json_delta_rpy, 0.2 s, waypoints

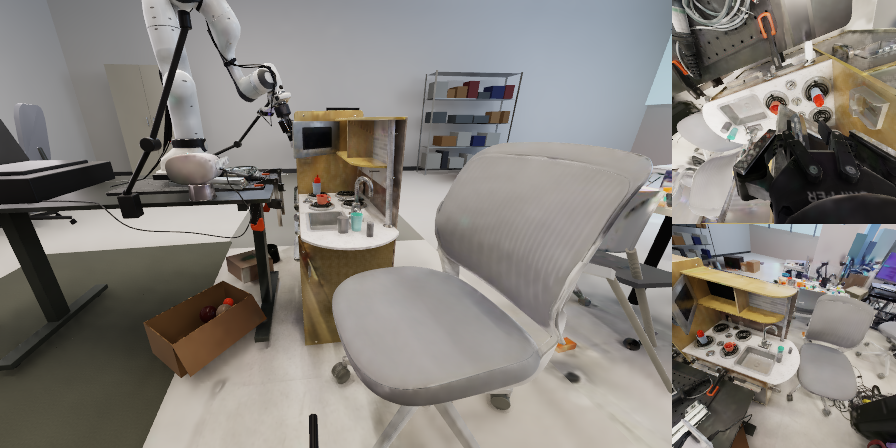R 426 175 390, 30 -10 -95, 30 96 -1, 49. Camera 503 -1257 468, 9 93 -35, 100 -10 0

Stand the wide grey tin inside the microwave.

{"arm": {"position": {"x": -44.4, "y": 5.9, "z": 17.1}, "rotation": {"roll": 1.0, "pitch": 1.2, "yaw": 0.0}}}
